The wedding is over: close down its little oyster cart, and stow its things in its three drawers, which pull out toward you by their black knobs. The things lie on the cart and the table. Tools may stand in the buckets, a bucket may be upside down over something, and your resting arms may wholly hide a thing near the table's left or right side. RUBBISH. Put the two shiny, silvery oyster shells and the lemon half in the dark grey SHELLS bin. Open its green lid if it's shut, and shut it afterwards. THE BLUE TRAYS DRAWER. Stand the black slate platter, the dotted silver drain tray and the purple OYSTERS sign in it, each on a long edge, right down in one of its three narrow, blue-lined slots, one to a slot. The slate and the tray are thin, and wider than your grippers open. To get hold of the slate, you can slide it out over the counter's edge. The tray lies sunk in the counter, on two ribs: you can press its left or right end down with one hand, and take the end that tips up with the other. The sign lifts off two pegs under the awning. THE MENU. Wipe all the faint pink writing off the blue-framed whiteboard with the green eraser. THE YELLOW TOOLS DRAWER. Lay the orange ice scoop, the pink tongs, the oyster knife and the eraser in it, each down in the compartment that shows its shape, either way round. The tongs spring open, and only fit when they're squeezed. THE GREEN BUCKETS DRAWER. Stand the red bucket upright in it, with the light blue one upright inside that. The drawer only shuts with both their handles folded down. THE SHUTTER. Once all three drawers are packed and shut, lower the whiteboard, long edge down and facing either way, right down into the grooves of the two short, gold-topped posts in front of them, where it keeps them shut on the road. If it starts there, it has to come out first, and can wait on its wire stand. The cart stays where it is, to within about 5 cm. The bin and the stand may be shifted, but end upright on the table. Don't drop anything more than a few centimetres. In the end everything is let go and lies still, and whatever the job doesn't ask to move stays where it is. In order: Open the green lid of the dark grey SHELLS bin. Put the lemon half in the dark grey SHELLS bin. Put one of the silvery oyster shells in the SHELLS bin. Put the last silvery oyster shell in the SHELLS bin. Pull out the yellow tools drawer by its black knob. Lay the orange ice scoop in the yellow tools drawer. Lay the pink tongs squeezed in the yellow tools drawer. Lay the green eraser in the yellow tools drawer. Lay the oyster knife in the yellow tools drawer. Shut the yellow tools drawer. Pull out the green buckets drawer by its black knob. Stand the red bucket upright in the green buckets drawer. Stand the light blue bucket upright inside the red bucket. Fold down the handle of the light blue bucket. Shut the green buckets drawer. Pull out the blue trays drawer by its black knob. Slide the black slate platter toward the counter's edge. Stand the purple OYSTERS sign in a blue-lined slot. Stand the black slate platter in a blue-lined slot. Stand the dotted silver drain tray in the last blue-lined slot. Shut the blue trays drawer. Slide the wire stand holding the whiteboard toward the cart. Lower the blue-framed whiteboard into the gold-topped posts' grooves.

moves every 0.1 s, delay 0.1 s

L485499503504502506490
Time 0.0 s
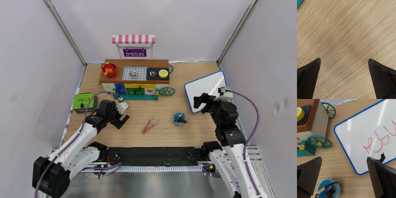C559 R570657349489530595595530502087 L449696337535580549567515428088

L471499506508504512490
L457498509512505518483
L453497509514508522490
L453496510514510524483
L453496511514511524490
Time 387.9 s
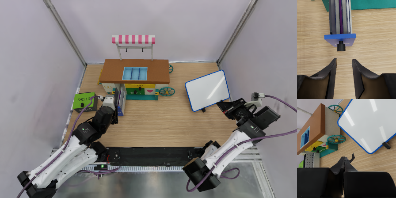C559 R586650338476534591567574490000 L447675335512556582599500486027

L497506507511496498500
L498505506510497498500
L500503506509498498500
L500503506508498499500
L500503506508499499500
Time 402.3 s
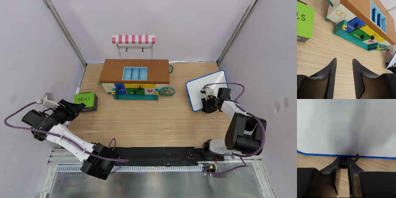C559 R590709354480588543592502539013 L409652336523531592575434504028

R498507495
R498507495
R498507495
R498507495
R498507495
R498507495
R498507495
R498507495
R498507495
R498507495
R498507495
R498507495
R494507491498501500490
R490507487498503500490
R485507483498505500490
R482507480497506501490
R476508474495507504490
R473508470494508504490
R470508466494509504490
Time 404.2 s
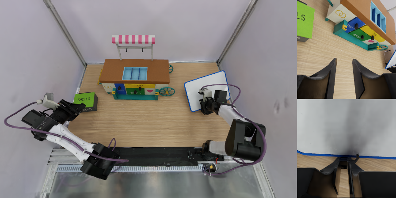C559 R587709353485586548594497533013 L409652336523531592575434504028

R469508464493511504490
R469508464493512504490
R471508466493514503490
R473508467493514503490
R474508468493515502490
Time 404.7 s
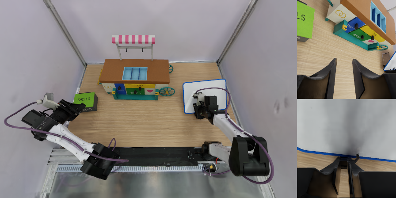C559 R574709345487586550597500525014 L409652336523531592575434504028

R477508469493516501490
R477508469493516501490
R478507470493516501490
R479507472494517500490
R479507473494517500490
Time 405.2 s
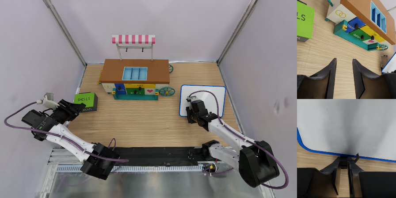C559 R560710338492586551599502512013 L409652336523531592575434504028

R479507474494517500490
R479507475494517500490
R478507476493517500490
R476506476492516500490
R475506476492515500490
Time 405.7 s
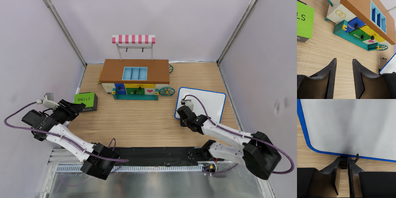C559 R550710334498585553600503499013 L409652336523531592575434504028

R474506477492514500490
R473505478493514501490
R472505479493513501490
R471505480493513501490
R469504482493513501490
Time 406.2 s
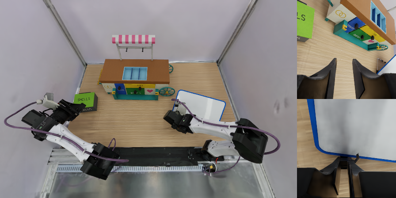C559 R539710330507585552599502485013 L409652336523531592575434504028

R467504483493513502490
R465504484494512503490
R464503484494512504490
R462503485494512504490
R461503487494512504490
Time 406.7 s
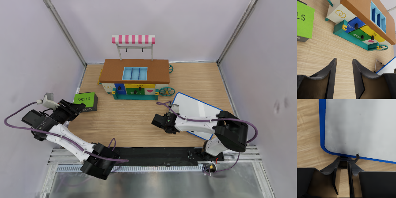C559 R528710328514585551596500472013 L409652336523531592575434504028

R460502488495511504490
R461502489495511504490
R462502490496511504490
R465502491496510503490
R500500500500500500490
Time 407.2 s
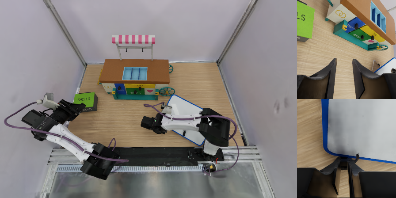C559 R517710327517586549593503463013 L409652336523531592575434504028

R500500500500500500490
R510500499
R507500498
R508500499499499497490
R509500499499499497490
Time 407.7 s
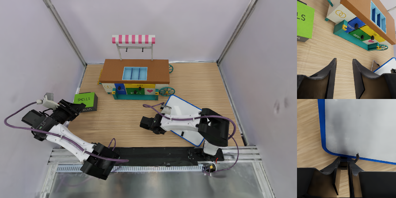C559 R514710327515586549592506462013 L409652336523531592575434504028

R509500499499499497517
R508500499499499497517
R508500498499499497516
R506497501500499497500
R505496502
R504495502
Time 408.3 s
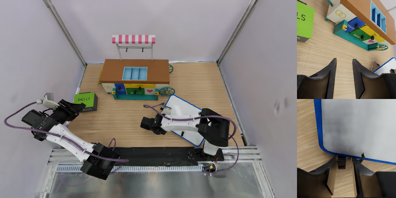C559 R515712326515586548593505464029 L409652336523531592575434504028

R504496502
R501484499
R498473495
R496463493
R492457492503500502500
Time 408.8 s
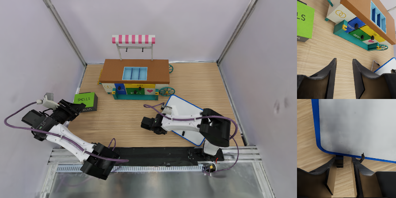C559 R517709325517586547593501464029 L409652336523531592575434504028

R496460494504496506500
R501465497506493510500
R507468502507489513505
R511473505507486514505
R510474510507483515507
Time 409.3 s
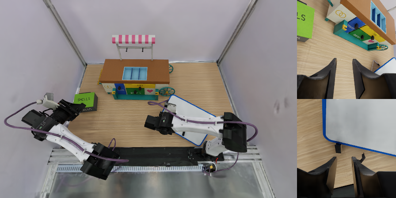C559 R519695322507586551595510471032 L409652336523531592575434504028

R508474515507482516500
R507472516506480517505
R505471516505479517500
R505470517505477517505
R505469517505475517500
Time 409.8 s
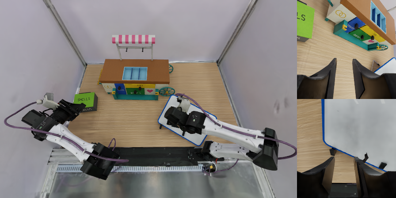C559 R531682328482580557595529489039 L409652336523531592575434504028

R506468518505473517506
R506466518505472518500
R505465520505470519506
R504464520506468519500
R503460522508467521506
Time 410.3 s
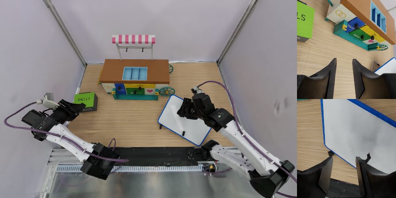C559 R543675335464576554590543501047 L409652336523531592575434504028

R502453524510466522500
R503453525511466523506
R505456525511466524500
R505463523512468524506
R506467522513470525500
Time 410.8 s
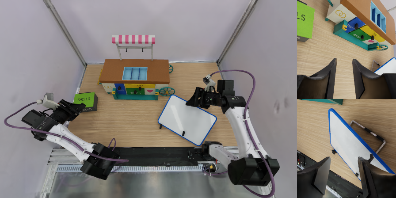C559 R555664345436564542576562521055 L409652336523531592575434504028

R504473520513473524500
R504478519513477524500
R501484517513480523500
R500489514512484523500
R498494513512487522500
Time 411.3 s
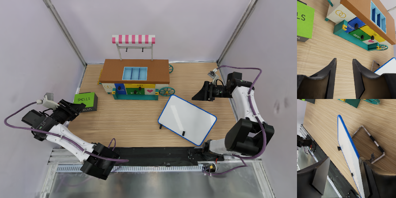C559 R560663351416547528555575538057 L409652336523531592575434504028

R498497513512490521500
R496499513512493520500
R495499513511495518500
R495498513511497516500
R495494512509499513500
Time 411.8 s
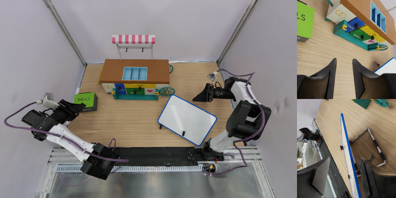C559 R561668351409535521541579545057 L409652336523531592575434504028

R496495512508500512500
R496495511507501512500
R497498511505501513500
R497501510504501513500
R496502510503501513500
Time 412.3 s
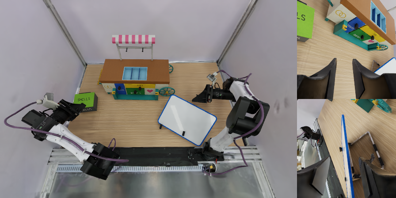C559 R560670352406528520535579551057 L409652336523531592575434504028

R496499510503502512500
R496496509503502511500
R497494509503503510500
R497494509502503510500
R497493509502503509500
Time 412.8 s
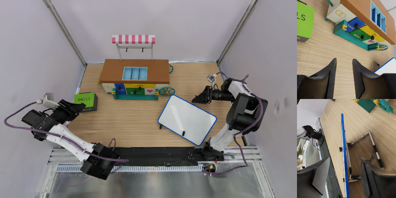C559 R560671352405526519532579552057 L409652336523531592575434504028

R497494509501503509500
R498494509501503508500
R498493507501503506500
R499493506502502504500
R499495504502501502500
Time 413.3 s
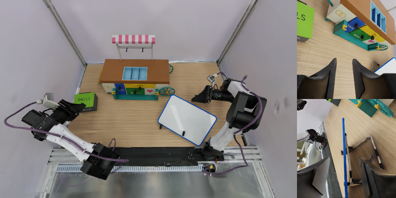C559 R559670354404519521527581552057 L409652336523531592575434504028

R500497502
hold
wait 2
R501503497
R501507493500500500500
R501510489
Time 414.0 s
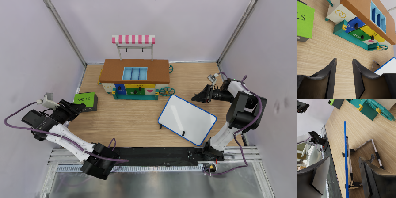C559 R559670354404517522527580553057 L409652336523531592575434504028

R502513485
R501515482498501501500
R500515481
R499512484
R499510486
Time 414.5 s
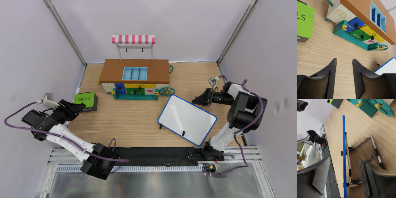C559 R560673351404516523527580553057 L409652336523531592575434504028

R500509487
R500510486
R500509487
R499510487497499501500
R499511486496499501500
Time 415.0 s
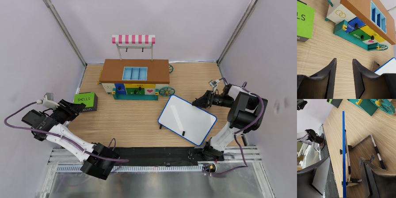C559 R560674349404516524527579555057 L409652336523531592575434504028

R499512484496499501500
R499510486496499500500
R499507488496499500500
R498506490496498500500
R498506490496498500500
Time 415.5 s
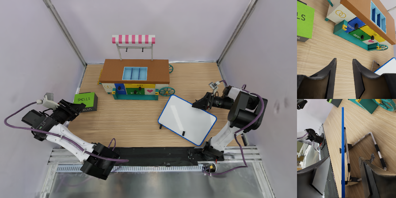C559 R560676347404515525527579555057 L409652336523531592575434504028

R498505490496498500500
R498506491496499500500
R499505492496499500500
R500504494497499499500
R500502497
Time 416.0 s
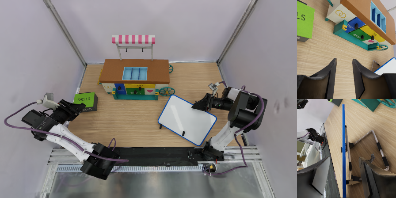C559 R560677345404515524526581553057 L409652336523531592575434504028

R500502498
hold
hold
hold
hold
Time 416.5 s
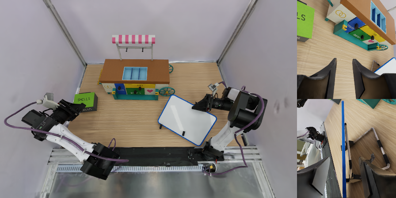C559 R560678345404516523526581552057 L409652336523531592575434504028

hold
R500499501501500500460
R500499500501500500460
R500499500501500500460
R500499500501500500480
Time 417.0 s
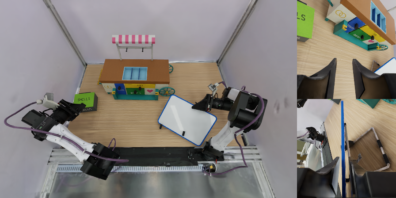C559 R560678345404516523526581552017 L409652336523531592575434504028

R500499500501500500486
R500499500501500500495
R500499500501500500495
R500499500501500500495
R500497503
